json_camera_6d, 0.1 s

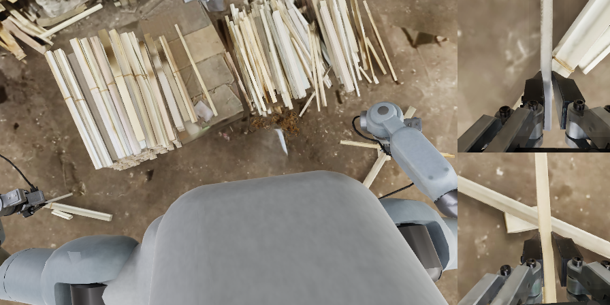R 568 -18 1081, 48 25 84, -12 97 -22, 11. L -695 189 1152, 8 12 99, 39 91 -14, 10. Camera 1206, 0 -15 -99
{"right": {"position": [0.568, -0.018, 1.081], "rotation": [0.869, 0.001, -0.495, -0.124, 0.968, -0.217], "gripper": 0.011}, "left": {"position": [-0.695, 0.189, 1.152], "rotation": [0.918, -0.396, -0.029, 0.388, 0.911, -0.139], "gripper": 0.010}}

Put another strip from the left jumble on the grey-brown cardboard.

{"right": {"position": [0.568, -0.018, 1.081], "rotation": [0.869, 0.002, -0.495, -0.125, 0.968, -0.216], "gripper": 0.000}, "left": {"position": [-0.696, 0.186, 1.121], "rotation": [0.918, -0.395, -0.027, 0.387, 0.911, -0.141], "gripper": 0.000}}
